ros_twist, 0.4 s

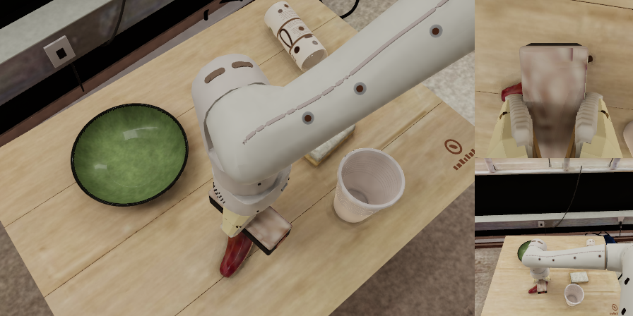R 463 56 90, 0 0 -100, 10 -99 0, 62. Camera 308 216 704, 35 -30 -89, -65 -76 1

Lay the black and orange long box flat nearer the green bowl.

twist: {linear: {x: 0.053, y: 0.255, z: -0.038}, angular: {x: 0.00, y: 0.01, z: -0.20}}
gripper: {position: 0.021}
